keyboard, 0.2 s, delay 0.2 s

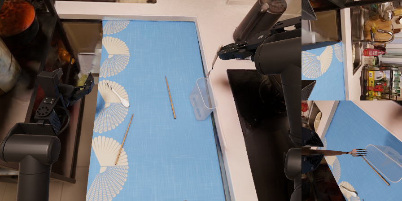R 276 506 434, -46 77 43, -69 0 -73, 16. L -228 639 437, 14 27 95, 99 -3 -14, 108. Camera 843, 7 89 44, 100 -7 0

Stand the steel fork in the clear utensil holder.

R> d1 f10 s1 e1 j1 x16
